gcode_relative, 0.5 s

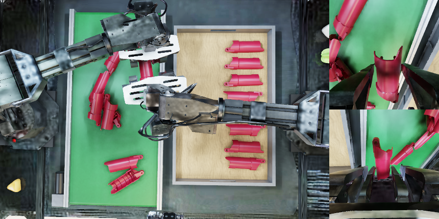R 114 62 178, 36 25 -90, -18 96 20, 58. L 165 76 142, -9 19 -98, 19 -96 -20, 37. Camera 10 -1 885, 3 3 -100, 2 -100 -3

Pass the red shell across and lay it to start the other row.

T1 G91 G1 X0.4 Y1.5 Z-37.5 A2.7 B0.5 C0.7 S58.7
T2 G91 G1 X0.1 Y-0.3 Z0.3 A-0.1 B0.0 C0.0 S0.0
